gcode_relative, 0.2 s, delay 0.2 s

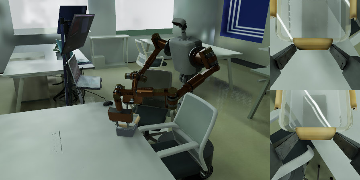R 484 139 99, 28 42 -86, 83 -55 0, 64. L 614 334 101, -22 -33 -92, -83 55 0, 64. Camera 1032 1743 896, -32 -88 -34, -94 34 0

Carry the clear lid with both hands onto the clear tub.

T1 G91 G1 X1.3 Y0.9 Z-0.7 A0.0 B0.0 C-0.5 S58.1
T2 G91 G1 X0.8 Y1.5 Z-1.1 A0.0 B0.0 C0.0 S57.3
